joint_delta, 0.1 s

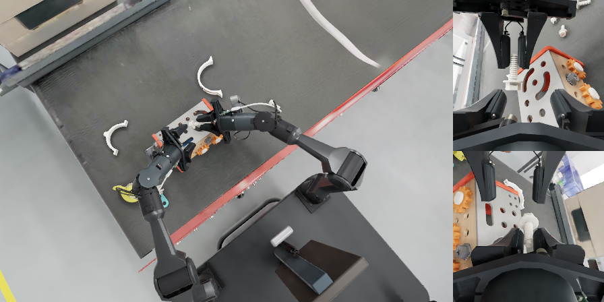R joints 16 91 -73 60 28 54, 432 -75 248, 68 61 -42, 63 -17 76, 11. L joints -13 107 -98 -56 55 -51, 428 -5 240, 32 -80 -51, -67 19 -72, 52. Camera 165 47 1021, 18 -15 -97, -64 -77 1

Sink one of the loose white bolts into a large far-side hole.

R499500498492510508489 L498485498499475497498
